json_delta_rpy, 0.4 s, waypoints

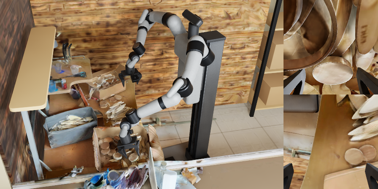R 307 -179 148, 0 0 -100, 100 2 0, 89. L 465 324 37, -22 27 -94, -88 35 32, 65. Camera 838 1498 1267, -28 -78 -56, -94 34 0

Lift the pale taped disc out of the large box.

{"right": {"position": {"x": 2.2, "y": 0.9, "z": 0.2}, "rotation": {"roll": 0.3, "pitch": -0.4, "yaw": 0.2}}, "left": {"position": {"x": -0.7, "y": 2.9, "z": -3.9}, "rotation": {"roll": 0.3, "pitch": -0.4, "yaw": 0.0}, "grip": 0.09}}
